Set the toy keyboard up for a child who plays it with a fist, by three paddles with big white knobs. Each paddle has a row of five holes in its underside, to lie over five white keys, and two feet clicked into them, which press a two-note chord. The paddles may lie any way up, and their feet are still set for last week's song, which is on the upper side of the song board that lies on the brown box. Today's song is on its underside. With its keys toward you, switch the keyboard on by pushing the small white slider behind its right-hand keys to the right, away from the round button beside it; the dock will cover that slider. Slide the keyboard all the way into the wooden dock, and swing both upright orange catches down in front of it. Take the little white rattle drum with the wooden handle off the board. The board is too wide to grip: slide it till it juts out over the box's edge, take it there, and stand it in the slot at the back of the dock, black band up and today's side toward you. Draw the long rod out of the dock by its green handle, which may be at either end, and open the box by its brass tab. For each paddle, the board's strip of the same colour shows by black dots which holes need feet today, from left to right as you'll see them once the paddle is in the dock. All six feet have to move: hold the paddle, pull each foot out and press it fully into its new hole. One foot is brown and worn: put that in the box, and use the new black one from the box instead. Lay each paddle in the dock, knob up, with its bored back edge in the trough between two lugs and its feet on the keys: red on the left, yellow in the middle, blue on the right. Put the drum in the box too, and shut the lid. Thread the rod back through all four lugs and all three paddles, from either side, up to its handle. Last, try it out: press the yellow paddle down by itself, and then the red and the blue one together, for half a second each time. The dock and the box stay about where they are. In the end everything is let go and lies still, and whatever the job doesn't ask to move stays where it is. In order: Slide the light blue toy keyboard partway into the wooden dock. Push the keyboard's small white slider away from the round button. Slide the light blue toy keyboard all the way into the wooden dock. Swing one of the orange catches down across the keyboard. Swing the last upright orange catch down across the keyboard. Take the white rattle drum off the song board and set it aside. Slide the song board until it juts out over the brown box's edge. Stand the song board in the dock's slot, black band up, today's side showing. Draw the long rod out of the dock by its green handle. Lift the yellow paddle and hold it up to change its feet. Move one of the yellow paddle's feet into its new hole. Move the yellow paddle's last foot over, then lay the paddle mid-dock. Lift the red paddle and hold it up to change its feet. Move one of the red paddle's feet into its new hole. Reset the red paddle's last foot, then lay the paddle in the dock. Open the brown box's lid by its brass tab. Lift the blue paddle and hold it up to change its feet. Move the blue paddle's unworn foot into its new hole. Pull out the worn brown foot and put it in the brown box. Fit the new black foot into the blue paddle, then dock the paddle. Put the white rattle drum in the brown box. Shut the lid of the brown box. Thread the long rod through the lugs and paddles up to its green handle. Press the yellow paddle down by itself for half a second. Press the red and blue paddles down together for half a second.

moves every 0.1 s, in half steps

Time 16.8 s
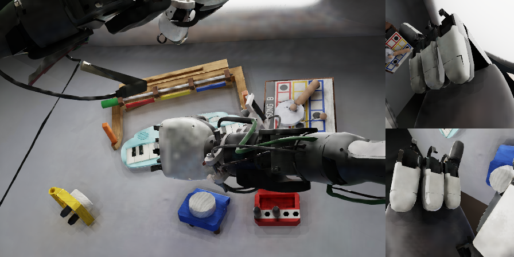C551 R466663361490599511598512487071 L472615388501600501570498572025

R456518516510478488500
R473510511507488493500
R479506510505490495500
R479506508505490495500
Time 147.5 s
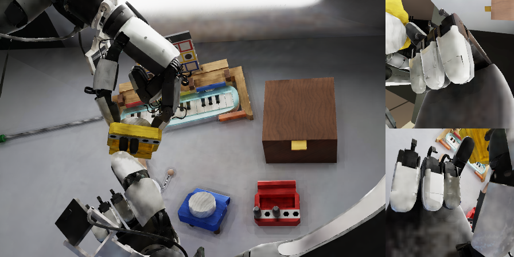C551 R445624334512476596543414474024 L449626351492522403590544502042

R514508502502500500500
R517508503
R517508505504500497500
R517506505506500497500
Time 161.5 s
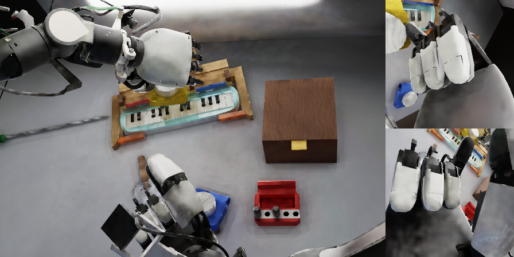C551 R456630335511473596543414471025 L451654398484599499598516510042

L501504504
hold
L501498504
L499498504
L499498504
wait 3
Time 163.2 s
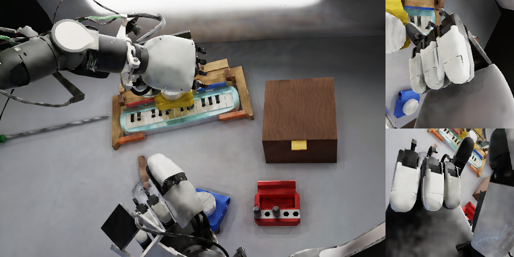C551 R456630335511473596543414471025 L453659400488599501599512510042

L489514494499496480490
L489514494496498490490
L489514498499500494490
L489514498499500494490
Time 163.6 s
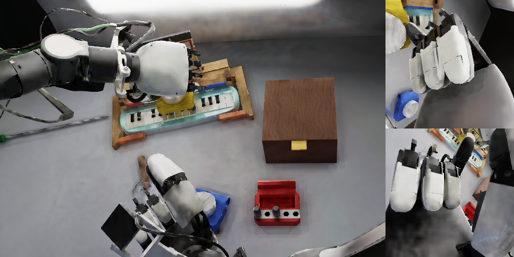C551 R456630335511473596543414471025 L452661399499600502599501511042

L491512497
L496508499
L502504502
L502504500
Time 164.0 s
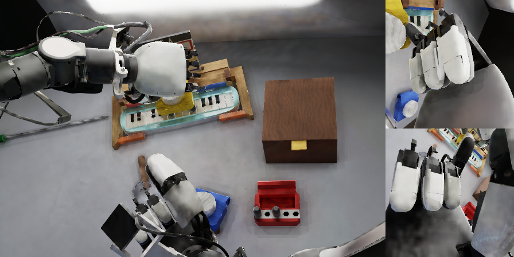C551 R456630335511473596543414471025 L451662399501600501599499511042

L502504498
L500504498
hold
hold
L502504498
L500502498
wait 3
R509506503498510513540 L500502498500500500521
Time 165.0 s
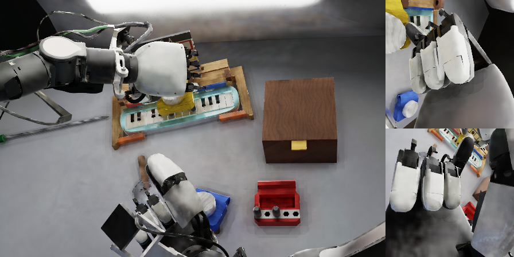C551 R456629335513474596545415471029 L451662399501600501599499511042

R517514505496520525540 L500502498500500500521
R516520501497522529540 L494474499500500500517
R514520502497522529540 L486442500500498500511
R510516500498518525535 L463436508502490498508
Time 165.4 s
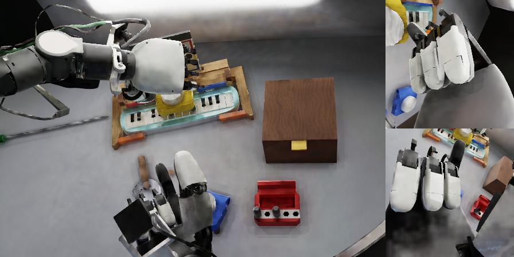C551 R460632336530481593555424467067 L451659398499600499599501511050

R508512501499516520524 L438446519504480497506
R509512503499516518515 L420462520502476500505
R509512503497516521509 L418464518504476499505
R509512503497514521507 L419462516502476498500
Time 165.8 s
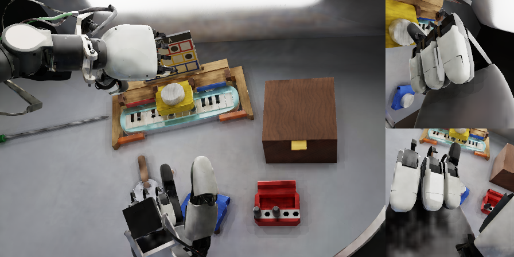C551 R463635336545490589563433460087 L438651401500600500597500526052

R509512503499514518505 L421464515502476500500
R511512502499516518500 L418468518502476500500
R511512502497516521500 L418472518502478500500
R511512502497516521500 L418474516502478500500
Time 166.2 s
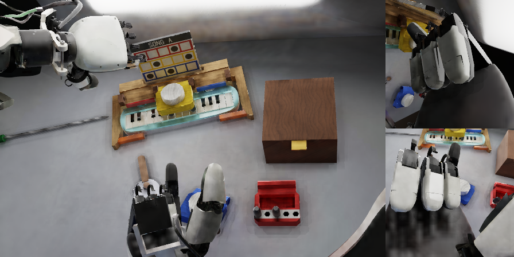C551 R465637337555499583568442454088 L423647403500600499592500540052

R511510502499516518500 L418482516502476500500
R511508502499514518500 L418488516502476500500
R509508505499514518500 L417494514500476500500
R505504505500510512500 L441496510500482498500
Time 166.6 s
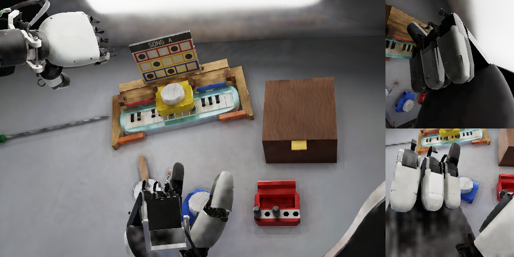C551 R468639337563508577570450448088 L409645406500600500585500553052

R505506505500512512500 L441498510502484498500
R511508504497514519500 L431504512500480498500
R513510504497516521500 L421508511498476500500
R513510504499516518500 L413506515500474502500
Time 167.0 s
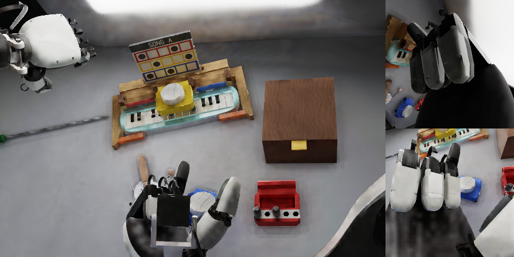C551 R470641337568518571571459443088 L398647408500600500578500563052

R511510504499516518500 L415506514500476500500
R511508504497516519500 L415508512500476500500
R513510506498520525500 L445504509500484500500
R517512507497524529500 L474500502500492500500
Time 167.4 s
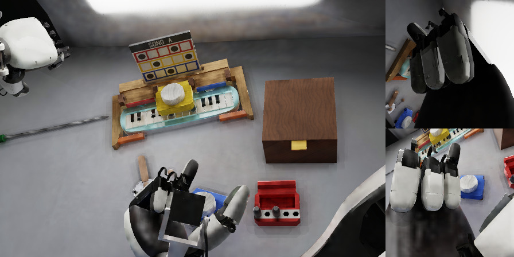C551 R473643337572532561569469434088 L385648410499600500569500572052

R517514507497524529500 L496496501
R517512507497524529500
R519512507497524529500
R519512507497524529500
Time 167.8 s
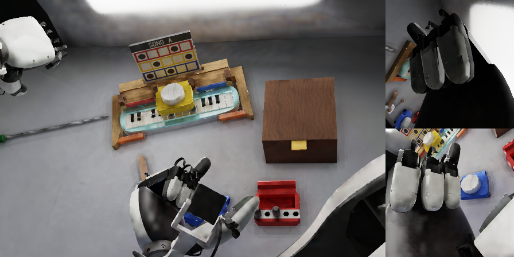C551 R477647338572550547563482424088 L384648410500600500569500573052

R524510508497526529500
R528510509499526529500
R526508510498526527500
R526510508496526527500
